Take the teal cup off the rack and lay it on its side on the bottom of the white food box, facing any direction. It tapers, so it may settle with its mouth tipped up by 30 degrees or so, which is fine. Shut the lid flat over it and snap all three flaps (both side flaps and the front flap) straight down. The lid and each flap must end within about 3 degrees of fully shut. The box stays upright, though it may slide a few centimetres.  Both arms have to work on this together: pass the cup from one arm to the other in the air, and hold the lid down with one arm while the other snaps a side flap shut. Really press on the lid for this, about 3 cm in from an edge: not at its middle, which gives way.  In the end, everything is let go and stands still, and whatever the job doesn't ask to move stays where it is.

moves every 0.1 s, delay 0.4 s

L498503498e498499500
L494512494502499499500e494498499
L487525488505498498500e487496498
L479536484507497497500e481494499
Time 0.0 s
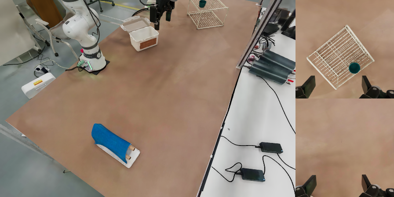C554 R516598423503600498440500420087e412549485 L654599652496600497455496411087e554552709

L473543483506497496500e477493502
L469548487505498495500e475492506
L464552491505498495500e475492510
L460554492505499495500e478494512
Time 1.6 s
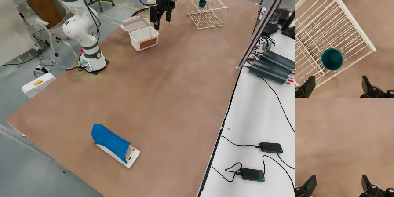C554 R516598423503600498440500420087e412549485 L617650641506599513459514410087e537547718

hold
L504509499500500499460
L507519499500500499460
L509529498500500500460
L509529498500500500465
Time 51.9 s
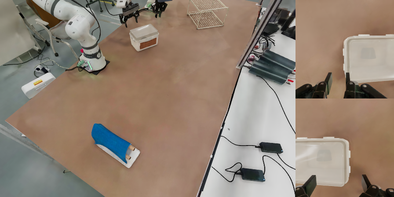C554 R467665548513599507413514452087e341577528 L518664579488599493413486452033e547554693

L500500500500500501523
L500500500500500500514
L500500500500500500506
hold
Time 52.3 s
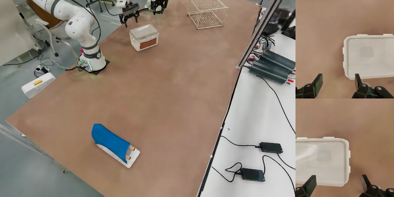C554 R467665548513599507413514452087e341577528 L518660579489599494413487452068e545553694

hold
hold
hold
hold
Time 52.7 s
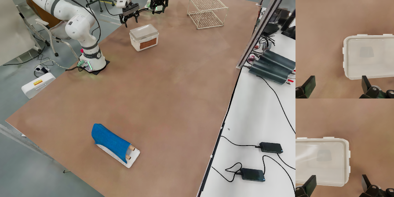C554 R467665548513599507413514452087e341577528 L518660579488599494413487452087e545553695

hold
hold
hold
hold
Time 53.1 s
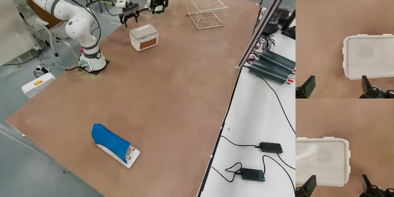C554 R467665548513599507413514452087e341577528 L518660579488599494413486452087e545553695

hold
hold
hold
hold
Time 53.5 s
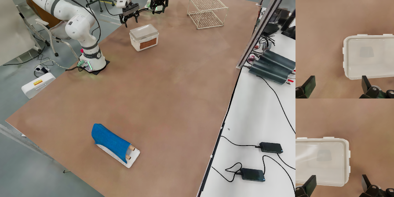C554 R467665548513599507413514452087e341577528 L518660579488599494413486452087e545553695

hold
hold
hold
hold
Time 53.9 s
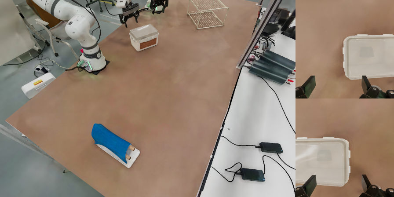C554 R467665548513599507413514452087e341577528 L518660579488599494413486452087e545553695

done
